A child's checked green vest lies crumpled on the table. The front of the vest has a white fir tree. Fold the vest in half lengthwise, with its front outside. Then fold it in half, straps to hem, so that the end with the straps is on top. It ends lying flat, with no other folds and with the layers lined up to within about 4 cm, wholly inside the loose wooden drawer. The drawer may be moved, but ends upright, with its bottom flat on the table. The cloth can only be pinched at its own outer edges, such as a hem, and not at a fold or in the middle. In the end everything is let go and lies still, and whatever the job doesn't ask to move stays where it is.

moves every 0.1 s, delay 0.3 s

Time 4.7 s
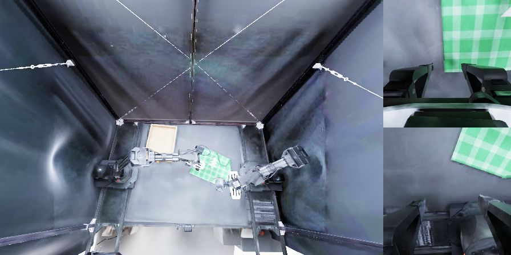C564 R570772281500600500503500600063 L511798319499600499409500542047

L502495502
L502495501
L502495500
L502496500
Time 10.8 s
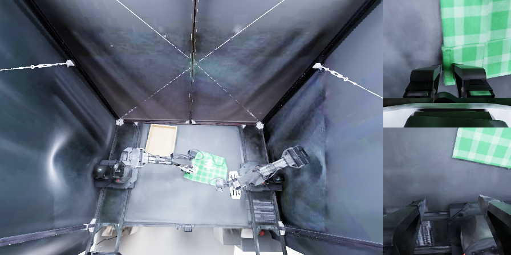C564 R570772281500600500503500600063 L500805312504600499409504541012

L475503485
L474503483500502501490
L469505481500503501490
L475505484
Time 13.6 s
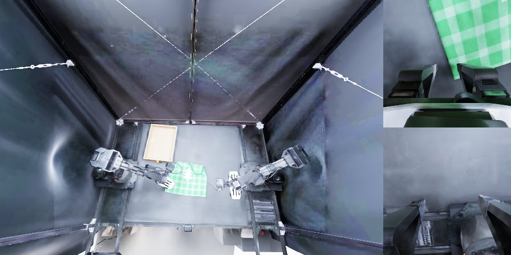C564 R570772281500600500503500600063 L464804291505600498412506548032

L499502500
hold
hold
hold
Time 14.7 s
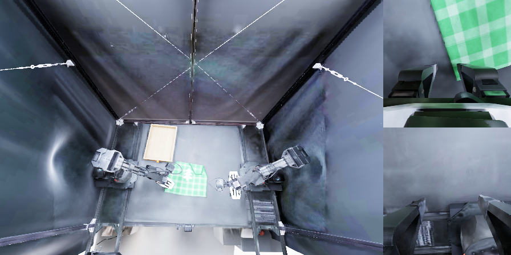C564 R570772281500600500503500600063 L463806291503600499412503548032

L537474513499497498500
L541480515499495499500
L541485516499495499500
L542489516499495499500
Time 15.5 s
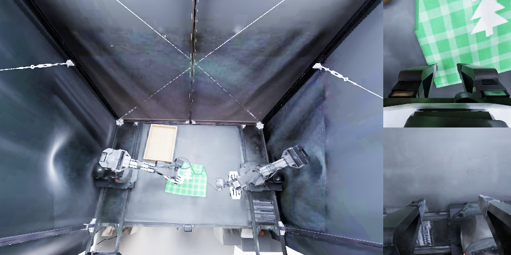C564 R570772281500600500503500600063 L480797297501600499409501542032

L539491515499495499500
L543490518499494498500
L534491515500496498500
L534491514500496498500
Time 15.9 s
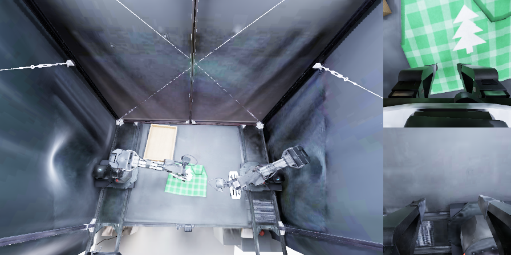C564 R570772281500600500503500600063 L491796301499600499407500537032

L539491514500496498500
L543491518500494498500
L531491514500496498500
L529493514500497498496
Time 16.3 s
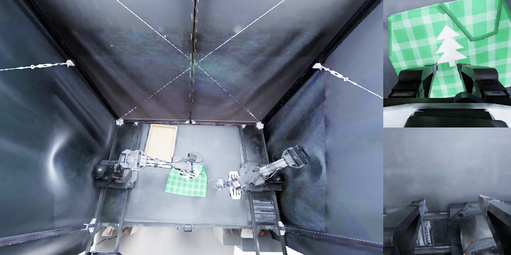C564 R570772281500600500503500600063 L503796305499600499406499533032

L531494514500497498500
L532494513499497497500
L524492512499498497500
L520493510500499497500
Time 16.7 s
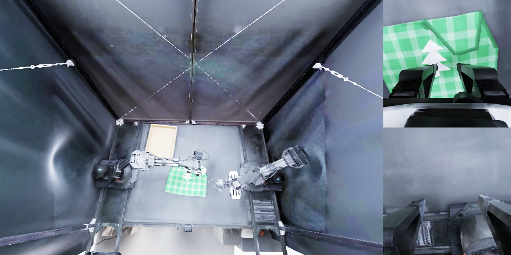C564 R570772281500600500503500600063 L513797309497600499404498529030

L519493509500500497500
L518493508500500497500
L516492509500500497500
L515491509500500496500
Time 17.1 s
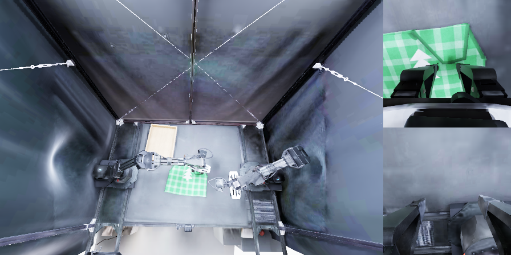C564 R570772281500600500503500600063 L520799311497600499404497527029

L512490507500500496500
L512490506500500497500
L512491507500500497500
L512490507500500497500
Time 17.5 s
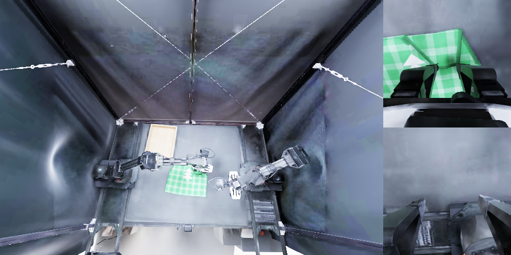C564 R570772281500600500503500600063 L523800313497600499404497526029

L510489506500500496500
L508487505500500496500
L507487505500500496500
L506487505500500497500
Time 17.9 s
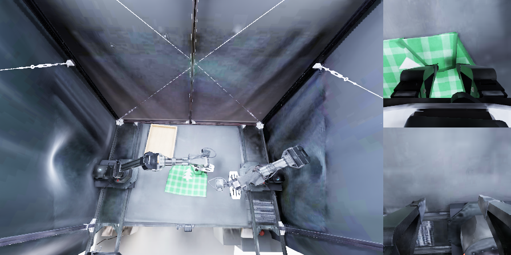C564 R570772281500600500503500600063 L526802313497600499404497526029

L506487504500501497500
L506487505500500497500
L504489504500500497500
L503491503
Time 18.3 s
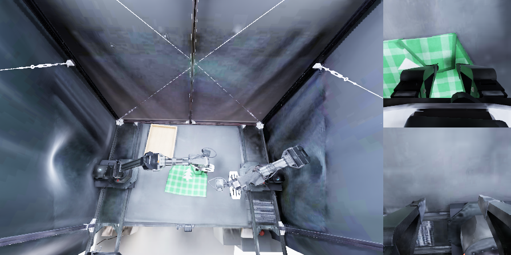C564 R570772281500600500503500600063 L526801314497600499404497526029

L502492501
L502493500
L501494499
L501494499
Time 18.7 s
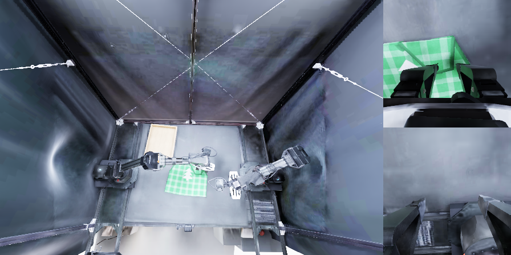C564 R570772281500600500503500600063 L527800315498600499403498526029

L501496499
hold
hold
hold
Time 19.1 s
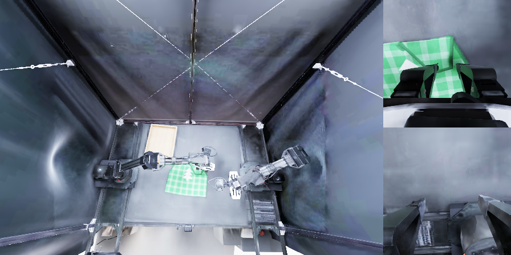C564 R570772281500600500503500600063 L527799315499600499404500526029

L500503499
L500506500
L499506500
L498509500
L497512499
L497511499
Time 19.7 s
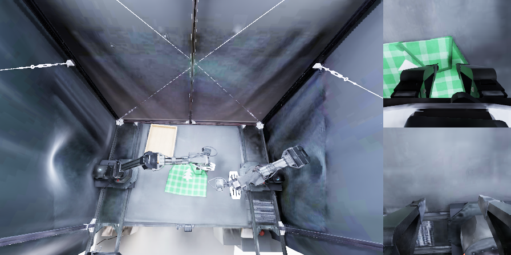C564 R570772281500600500503500600063 L528799315500600499404501526029

L497512499
L496514500
L496513499
L496514499
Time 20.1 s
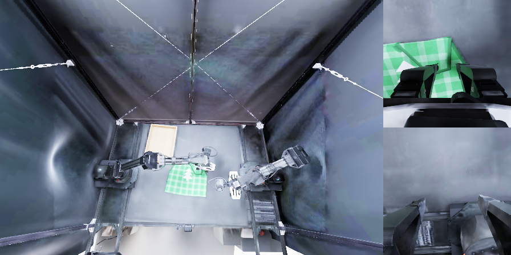C564 R570772281500600500503500600063 L528800315501600499404502526029

L496516500
L496517499
L495519499
L495521499500500503500
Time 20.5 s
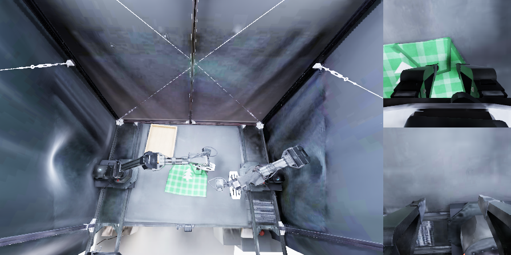C564 R570772281500600500503500600063 L528801315502600499404502526029

L495520499500500503500
L494521499500500503500
L494523499500500504500
L494522500500500504500
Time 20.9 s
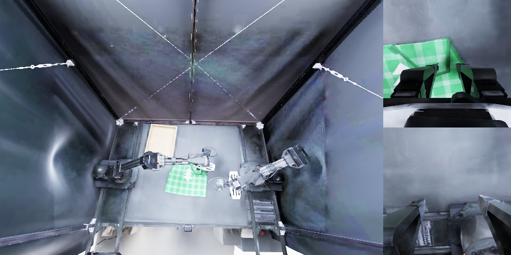C564 R570772281500600500503500600063 L529802315503600499404503526029

L494523500500500504500
L495523500500500503500
L494523500500500504500
L494523499500500504500
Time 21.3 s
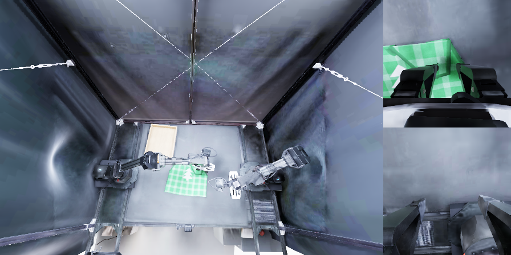C564 R570772281500600500503500600063 L529804315503600499404503526029

L493524500500500504500
L494522500500500503500
L494523500500500504500
L494524499500500504500
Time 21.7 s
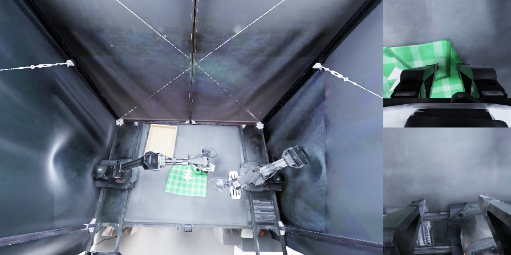C564 R570772281500600500503500600063 L529806315503600499404503526029

L494523499500500504500
L500500500500500500500
L500500500
hold
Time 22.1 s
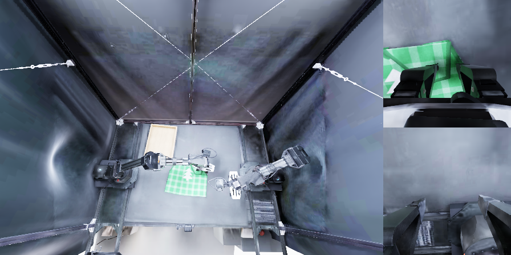C564 R570772281500600500503500600063 L529808315503600499404503526029

L500503500
L500501500
L500499499
L499499500500500500472
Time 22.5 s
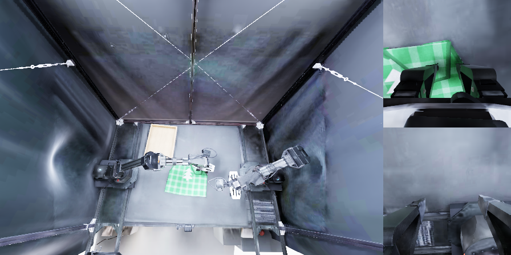C564 R570772281500600500503500600063 L529808315503600499404503526029

L500500500500500500472
L500500500500500500485
L500501500500500500490
L500501500500500500490
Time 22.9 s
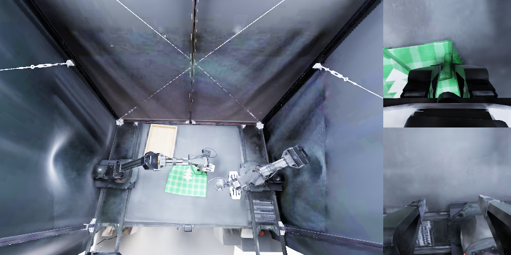C564 R570772281500600500503500600063 L529807315503600499404503526013

L500501500500500500490
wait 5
R500500500499499500500 L499494499498500500490
R500500502499498501500 L498487498497500500490
R500500503498497503500 L497473496493500499490
R500499505497496504500 L497461497491500497490
R502501505498496503500 L497465498492499498490
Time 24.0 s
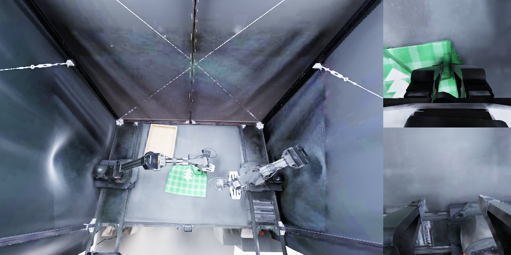C564 R570772281500600499502501600063 L529807314503600498404504527011

R501501507497495504500 L495463497492499498490
R500501507496494505500 L493463492491500498490
R499500508495494506500 L493459491490500497490
R498501509495493507500 L490460489490500498490
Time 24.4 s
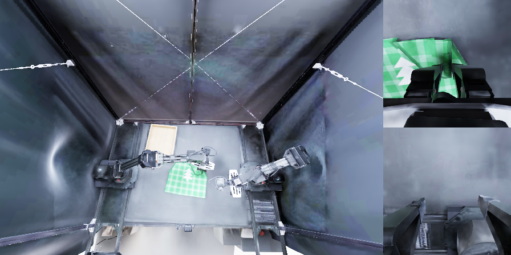C564 R569771283495600496498504600063 L527797313504599488404507526011

R497501510494492508500 L487462488490499499490
R496501511494492508500 L485465487491499500490
R495500511494492508500 L485464486491500499490
R494500510493492508500 L484465485490500500490
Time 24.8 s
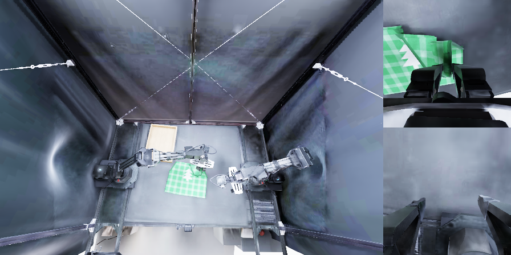C564 R568770286487599490488508599063 L525783309508597477404513525011

R495501509493492508500 L485466486490499500490
R492501509493493508500 L484467485490499500490
R490501509492492508500 L484466485491499500490
R489501509492492508500 L484467484491499500490
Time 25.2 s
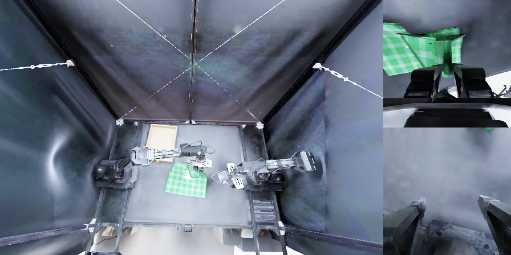C564 R565769290478596481475513596063 L521769304509594467405518524011

R486501509492493507500 L484468484490498500490
R484501508492492507500 L483468483490498501490
R483501507492492507500 L484469484491498501490
R480498508492493508500 L484469484491498501490
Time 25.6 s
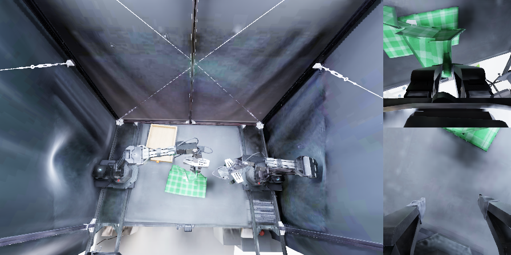C564 R561768294469591471462516591063 L516757299511590458405522522011

R478496508492492509500 L484468483490498501490
R479496508492492509500 L484469483490499501490
R477496508491492509500 L484469483491499501490
R476496508491492509500 L485469482491499501490
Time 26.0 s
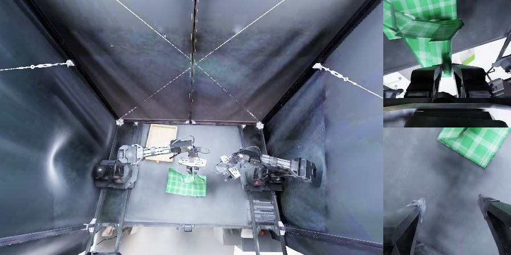C564 R555768298465585461450518585063 L511744293513585449405525518011

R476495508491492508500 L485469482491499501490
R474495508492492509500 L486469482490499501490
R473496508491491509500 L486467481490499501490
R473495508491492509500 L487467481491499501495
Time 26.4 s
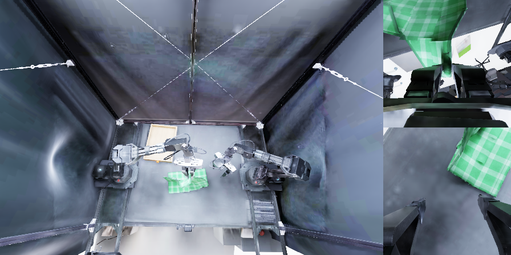C564 R547767302460578451439518577063 L505732288515580441405528514011

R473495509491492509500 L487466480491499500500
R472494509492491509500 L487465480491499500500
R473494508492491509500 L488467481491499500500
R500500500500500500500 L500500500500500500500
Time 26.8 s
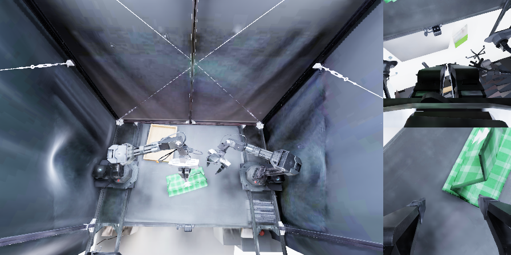C564 R538767306459569441429516568063 L500720283516573434405529509000

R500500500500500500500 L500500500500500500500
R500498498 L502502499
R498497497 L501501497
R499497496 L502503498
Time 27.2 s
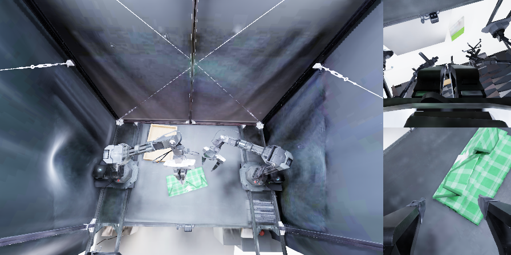C564 R533767309459564435424515563063 L496712280519570431405531506000

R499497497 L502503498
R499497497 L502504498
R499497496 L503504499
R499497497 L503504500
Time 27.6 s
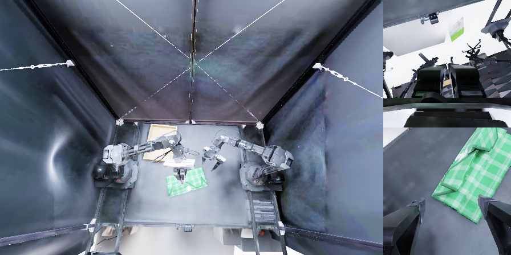C564 R533767310459565436423514563063 L496711280519570431405532506000

R500498497 L502504500
R500498499 L503505499
L502503499
L502502500
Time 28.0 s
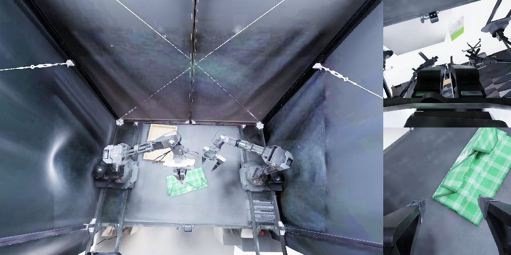C564 R532766309459564435423514563063 L496711279519569430405531506000

hold
hold
hold
hold
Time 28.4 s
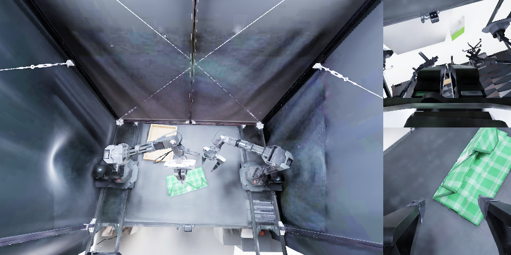C564 R533766309459563435423515562063 L497712279518569430405530506000

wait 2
R500501501502498500500 L498503500502500500514
R500504500503497500500 L496506501504500500505
R500508501507493500500 L490514503508501500507
R500513502510490499500 L484519502512502501500
R500518503512487498494 L479523502516502500513
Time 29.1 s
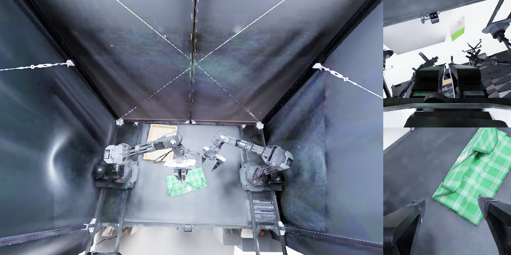C564 R532766309459564435423514562063 L497713280518570431405530505005

R500520504514485498494 L477526503517503500510
R500521505515485498495 L477527504518503500514
R500521505515485498500 L477529506519502501510
R500521505515485498500 L477529506519502501514
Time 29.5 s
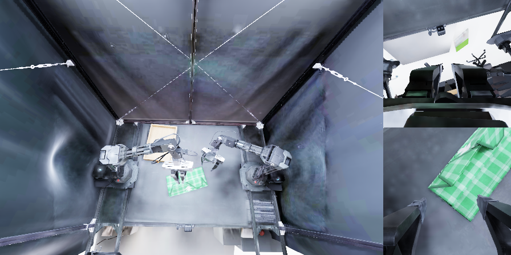C564 R532770310467572439415507553059 L493720281517579441404528510015

R500521505515485498500 L477530506519503501510
R500521505515484498495 L477531507519503501515
R500521505515484498495 L477530508519503501510
R500520506515485498494 L477530508519503501514
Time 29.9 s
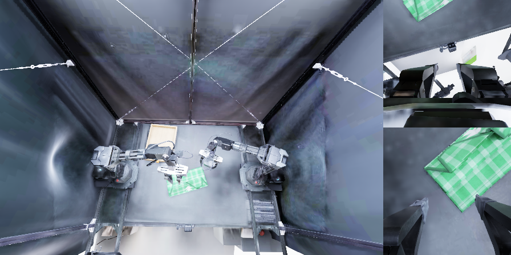C564 R532776311479583448407500537056 L486729282515590459404524517032

R500520506515485498500 L477531508520502501510
R499520506515485498500 L478531508520502501514
R499521505515484498500 L477531509520502501510
R498521502515484498500 L477532510521502501506
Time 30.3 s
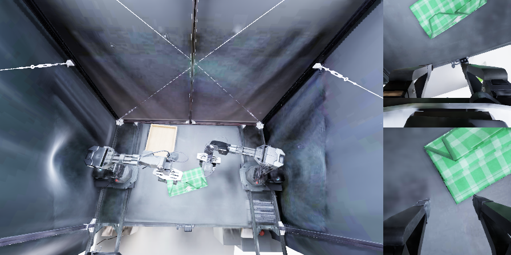C564 R532782313489591460402496519049 L479739283513597478405519525050

R497520501515485499500 L477532510521502501500
R498514501511490499500 L484521508514502501500
R499513500510491499500 L486519508513502501500
R500514501509491498500 L486520510513501501500
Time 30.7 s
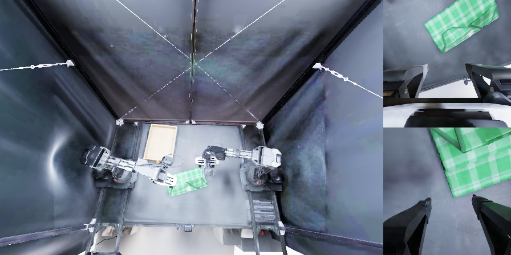C564 R532788313496597475400496500048 L472749285512599500405512530062

R499515500509492498500 L486520508514502501500
R500512499507494498500 L489515506511502501500
R501512500506495499500 L491513507509502501500
R501511501505496499500 L492512508508501501500
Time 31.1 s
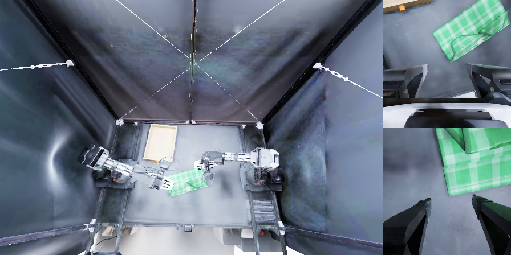C564 R531792313499599486401497487048 L467755286512598514405507532062

R502512501505496498500 L492510507508501501500
R504512500504497498500 L492510506508501501500
R504512500504497498500 L493509506507501501500
R504510501503498498500 L495506506505501501500
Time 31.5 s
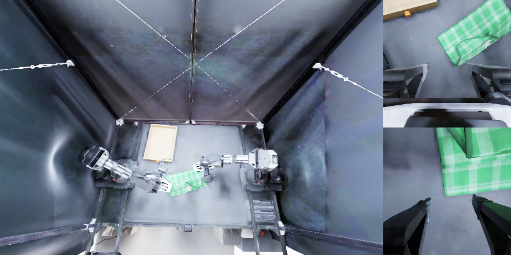C564 R529794313499600493402498481048 L465759287512597521406504533062

R504510501502498498500 L496505506505501501500
R505511501502499498500 L495506506505501501500
R505511501 L495506505505501501500
R505509500 L496505505504501501500
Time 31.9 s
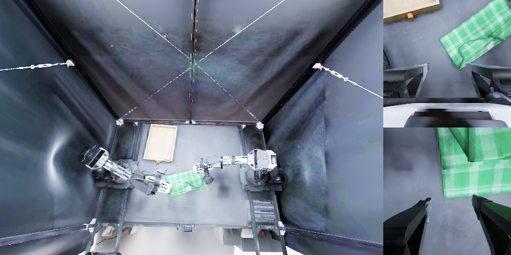C564 R529796313500600496403499477048 L463761287512596525406502534062

R505507500 L497504506504501501500
R505506501 L497503505503501501500
R505506501 L498503505503500501500
R505506501 L498504505503500501500
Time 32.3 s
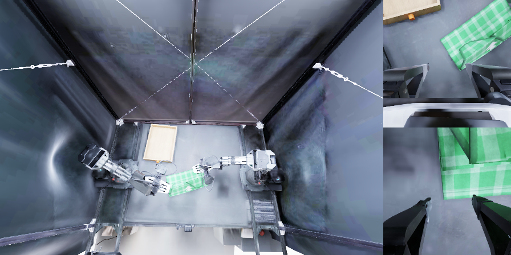C564 R529798313500600496403499477048 L463762287512596527406502534062

R505505501 L498503504
R504504500 L499502502
R503502500
hold
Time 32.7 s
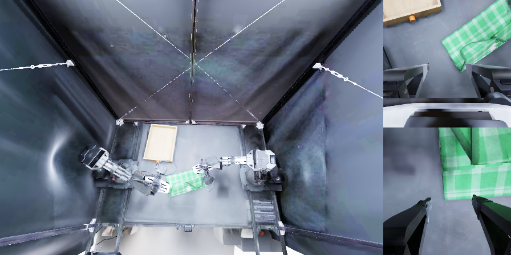C564 R529799313501600497403500477048 L463762288511595529406501534062

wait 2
R500503500
R500505499
R500506500
R501506499
R502507500
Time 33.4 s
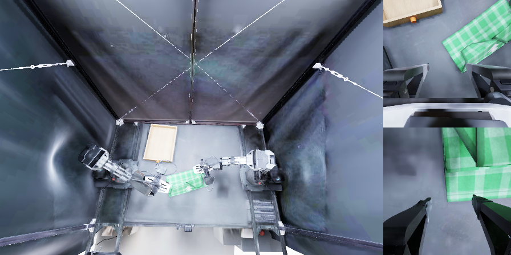C564 R530800313502600497403501477048 L462762288511595529406500535062

R502507499
R501507499
R500507500
R500506500
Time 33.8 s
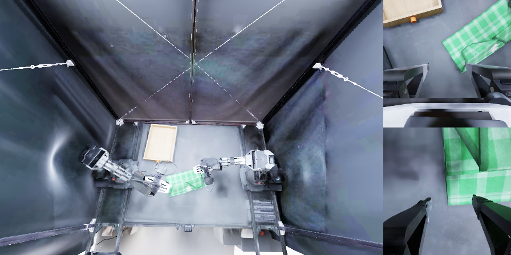C564 R531802313502600497403501477048 L462762288511595530406500535062

R501506500
R500506500
R500506500
R500507500
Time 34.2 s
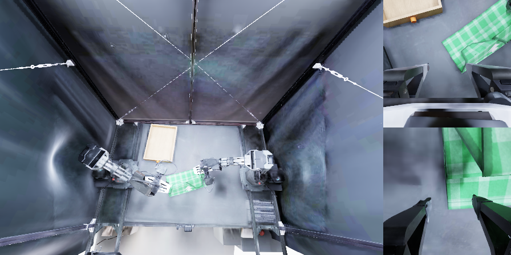C564 R531804312502600497403501477048 L462762288511595530406500535062

R501508500
R500507500
R500507500
R500507500
